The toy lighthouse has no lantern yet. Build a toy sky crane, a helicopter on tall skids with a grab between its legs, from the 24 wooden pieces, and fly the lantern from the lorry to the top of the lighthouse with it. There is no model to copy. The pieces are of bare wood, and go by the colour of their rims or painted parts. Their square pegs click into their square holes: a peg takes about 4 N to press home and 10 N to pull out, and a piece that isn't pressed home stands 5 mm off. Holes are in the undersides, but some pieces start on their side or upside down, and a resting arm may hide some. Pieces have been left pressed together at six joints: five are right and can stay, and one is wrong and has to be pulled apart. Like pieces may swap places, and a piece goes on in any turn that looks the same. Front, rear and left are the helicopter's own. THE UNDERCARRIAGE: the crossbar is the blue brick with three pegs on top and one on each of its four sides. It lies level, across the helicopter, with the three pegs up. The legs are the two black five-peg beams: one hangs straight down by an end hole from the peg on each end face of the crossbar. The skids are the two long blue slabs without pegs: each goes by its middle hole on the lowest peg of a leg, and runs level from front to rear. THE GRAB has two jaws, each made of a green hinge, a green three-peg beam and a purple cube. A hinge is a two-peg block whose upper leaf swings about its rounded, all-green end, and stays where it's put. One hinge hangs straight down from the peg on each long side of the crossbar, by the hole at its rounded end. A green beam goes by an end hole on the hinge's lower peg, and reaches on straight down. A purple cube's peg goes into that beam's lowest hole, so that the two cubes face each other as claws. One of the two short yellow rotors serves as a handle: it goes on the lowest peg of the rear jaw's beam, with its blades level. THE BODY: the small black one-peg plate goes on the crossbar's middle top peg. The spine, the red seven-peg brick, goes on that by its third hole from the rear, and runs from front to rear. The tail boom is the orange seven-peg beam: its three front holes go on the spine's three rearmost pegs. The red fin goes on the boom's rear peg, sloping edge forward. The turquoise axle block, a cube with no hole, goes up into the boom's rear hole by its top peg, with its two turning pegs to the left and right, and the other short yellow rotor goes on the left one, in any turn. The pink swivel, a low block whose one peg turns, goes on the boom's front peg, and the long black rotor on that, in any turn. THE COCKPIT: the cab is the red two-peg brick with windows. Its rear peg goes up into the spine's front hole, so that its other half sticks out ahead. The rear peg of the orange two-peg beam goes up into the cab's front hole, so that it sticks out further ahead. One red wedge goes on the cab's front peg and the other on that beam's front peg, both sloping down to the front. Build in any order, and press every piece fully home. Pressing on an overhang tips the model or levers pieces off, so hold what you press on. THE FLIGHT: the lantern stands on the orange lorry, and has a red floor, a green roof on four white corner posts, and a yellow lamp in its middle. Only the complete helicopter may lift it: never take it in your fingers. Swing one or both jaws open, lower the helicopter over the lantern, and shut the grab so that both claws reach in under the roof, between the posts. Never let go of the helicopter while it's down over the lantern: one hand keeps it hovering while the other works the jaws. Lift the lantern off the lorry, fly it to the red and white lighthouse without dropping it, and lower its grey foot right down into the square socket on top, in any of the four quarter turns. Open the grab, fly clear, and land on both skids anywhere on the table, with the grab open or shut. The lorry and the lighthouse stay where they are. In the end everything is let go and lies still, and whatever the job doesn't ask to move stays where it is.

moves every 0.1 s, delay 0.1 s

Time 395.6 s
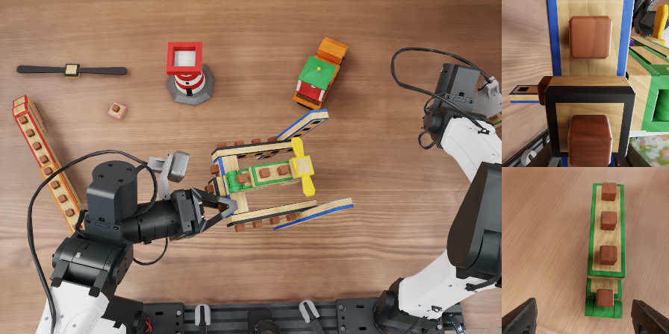C571 R616706347560573531545502411061 L495665290590536523538408495031

R508509487497506497500
R507509488497505498500
R505509490497504498500
R503507493497502499500
R501504496
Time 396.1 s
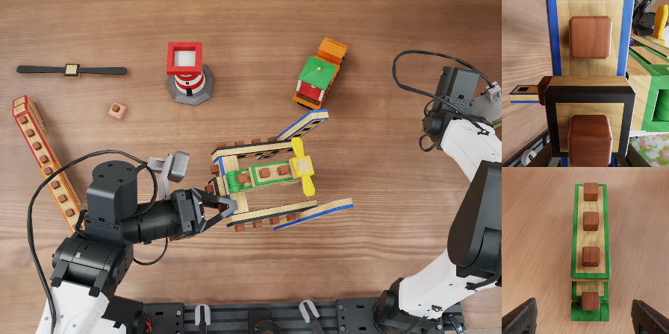C571 R618707344563572527540500408061 L495665290590536523538408495031

hold
hold
hold
R507508503
R514516506
R518520508
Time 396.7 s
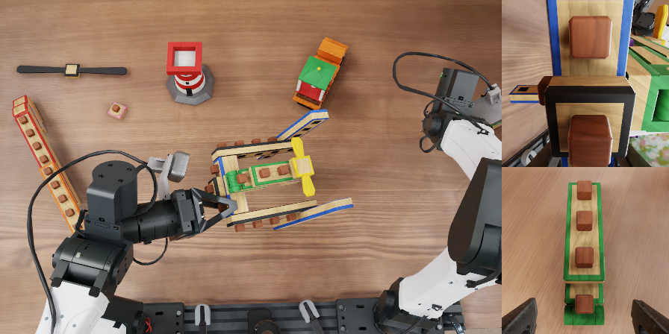C571 R620709344564572526538499408061 L495665290590536523538408495031

R516519509
R512513512500497501500
R510509514501496501500
R508505516502496501500
R508501517503496501500
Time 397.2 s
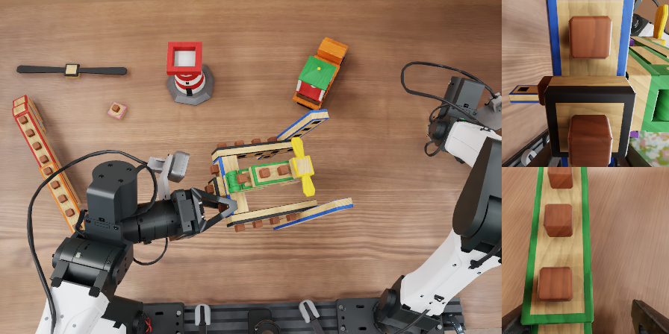C571 R626719343565573522536496407061 L495665290590536523538408495031

R506497517503496500500
R505493517504497500500
R503491517504497500500
R502491516504497500500
R502491516504497500500
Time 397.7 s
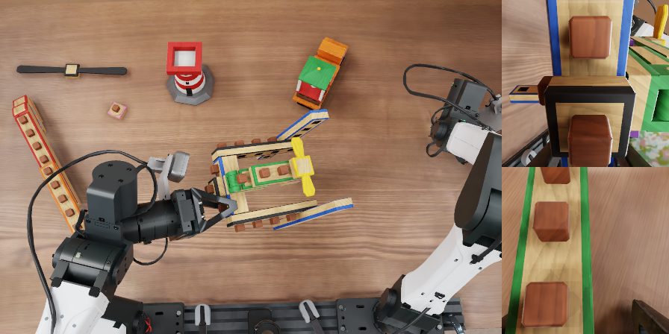C571 R628721344564573522537496407061 L495665290590536523538408495031

R502491515504497500500
R501491515503497500500
R501493512503498500500
R500496508502498500460
R499499503500499501460
R499500501500499500460
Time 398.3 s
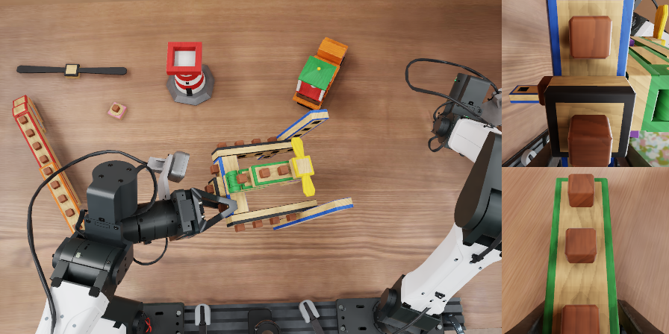C571 R628719348564573526539499408036 L495665290590536523538408495031

R500499500500500500469
R500500500500500500470
R500500500500500500470
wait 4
L501499505506500504490
R500501500 L501497509512501508490
L502497515519503514490
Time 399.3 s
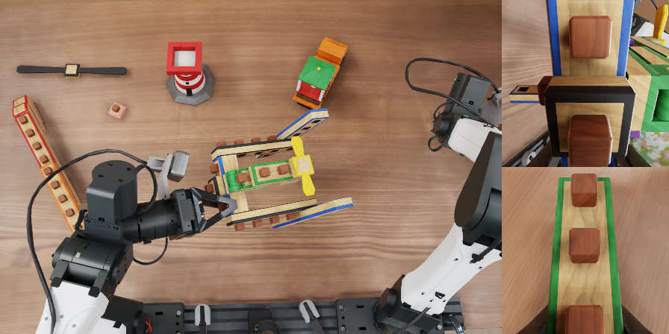C571 R628719348563573527540499408031 L495665291590537525540408493031

L502498517524504518490
L502500518527505521490
L500500519528505523490
L499500521529506524490
L499500521529507525490
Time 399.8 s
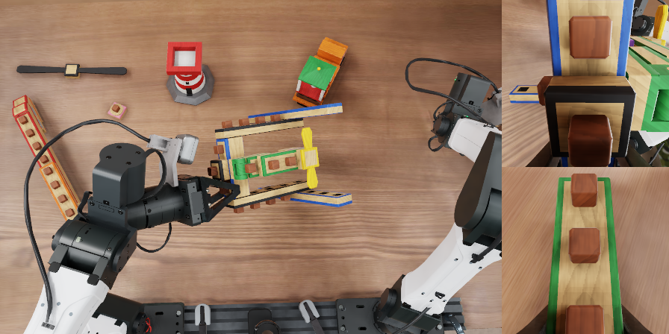C571 R628719348563573527540499408031 L496662297582548532557425467031

L498499521528508526490
L498499520528508527490
R498491501 L498498520527509527490
R496481503500499501490 L497498519527509527490
R491466509501497502490 L496498519526510528490
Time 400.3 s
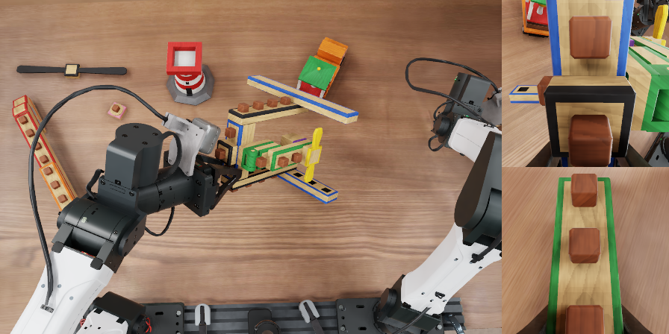C571 R628719348563573526540499408031 L496660303569559542570460440031

R486453516503495503490 L496498519525510529490
R475437527507493505490 L496497519524510529490
R467424539511490507490 L496497518523511530490
R457420542514489509490 L495497518522511530490
R452424539514488511490 L495498518522511530490
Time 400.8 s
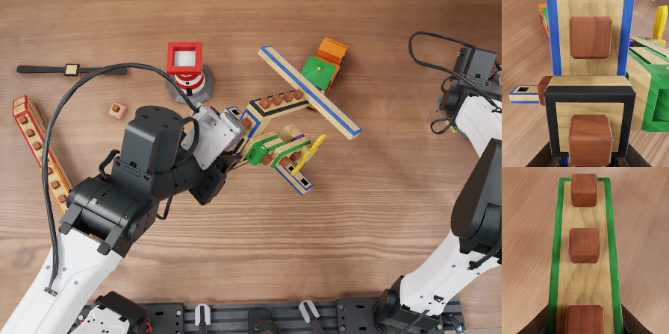C571 R620706354554580527548497412031 L496658309555566550565503424031

R443435536512487514490 L494500518521511531490
R436442535511486516490 L494502517520511532490
R430447531511486518490 L494503516519511532490
R427450528510486519490 L493503516519511532490
R425455520507486519490 L493502516518511533490
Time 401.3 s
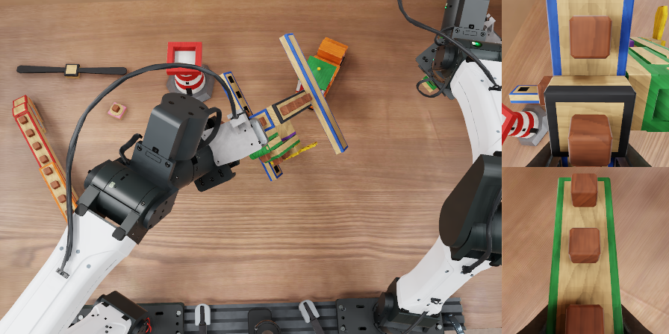C571 R597686367532585541562514423031 L496659314541570559542542420031

R424457516505486520490 L493501516517511533490
R423461509503486520490 L493500515517511534490
R423465504501486521490 L492499514516511534490
R423465497499486521490 L492497514515511534490
R423464492499486521490 L492497514515510535490
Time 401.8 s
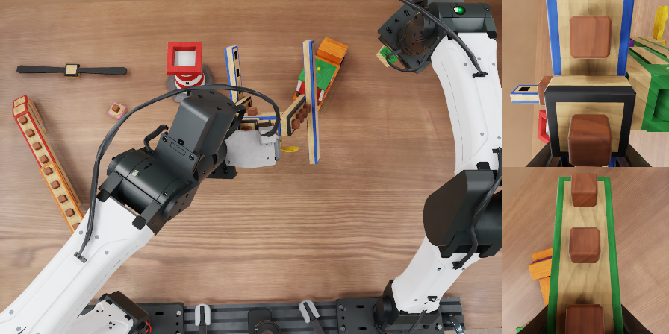C571 R568670371503589546571531437031 L495659319527571566505567426031

R423462486499486521490 L493496514515510535490
R424462480497486521490 L492496513514510536490
R426464473496486521490 L492495512513509536490
R427466469495486521490 L491494512513509537490
R429477462493485521490 L492493511512508536490
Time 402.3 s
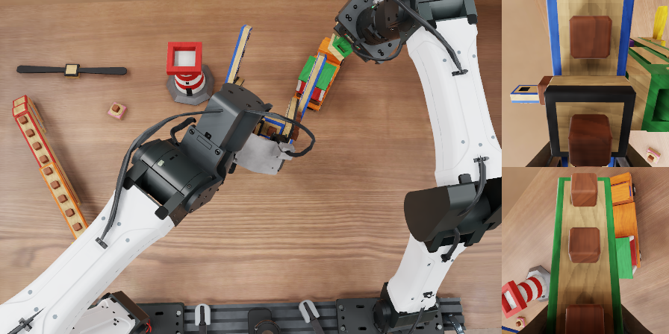C571 R539657363474588539574544449031 L495658323514568572464572440031

R430486459493485520490 L492492510512508536490
R437497454492487518490 L492492509511506534490
R444502450492488516490 L491492507510505532490
R457498455495492513490 L490494506508501524490
R466495461497496510490 L489495504506498516490
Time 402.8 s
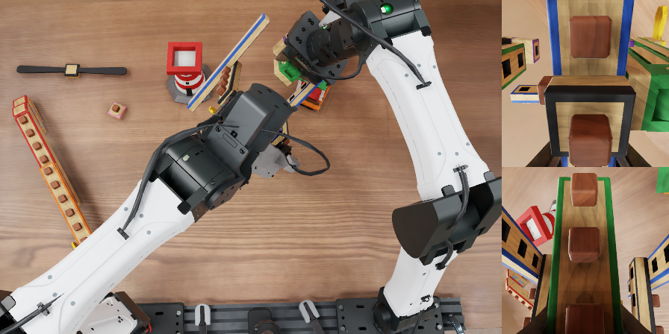C571 R514659350452584523573553457031 L496655326503562578432559456031

R481492472498498507490 L490497502504496511490
R491490479499500505490 L491498501504495508490
R497488486500500504490 L492499501503495506490
R498486487501500503490 L493499501503495506490
R498486487501499503490 L492500502503495505490
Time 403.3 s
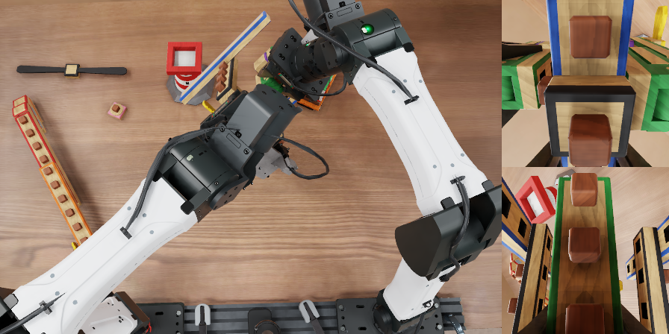C571 R508661345447583520571556457031 L495655327499561579427554458031

R498486487501499503490 L493499502503496504490
R498488488501499503490 L494498502503496502490
R498493492 L496499501502498501490
R499499496 L498500500
R499503500
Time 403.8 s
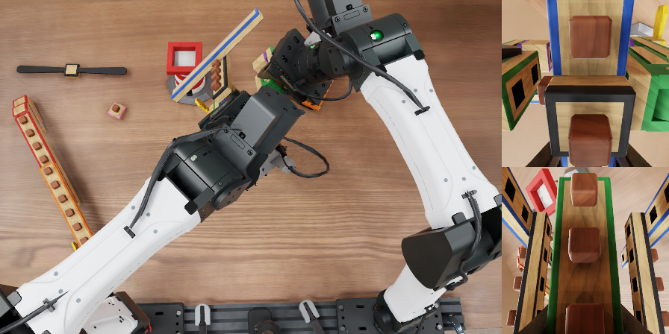C571 R508657342445581522569559458031 L493654327494559581426552457031

R500503500
R500503501
R500503501
R500502501 L500502499
R500502501 L499502499
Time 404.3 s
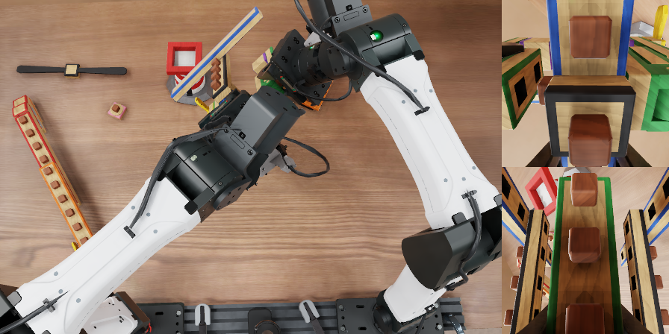C571 R508657342445581521569559458031 L493654327494558581426552457031

R500502501 L499502499
R500502501 L500502499
R500502501 L500502499
R500502501
R500502501
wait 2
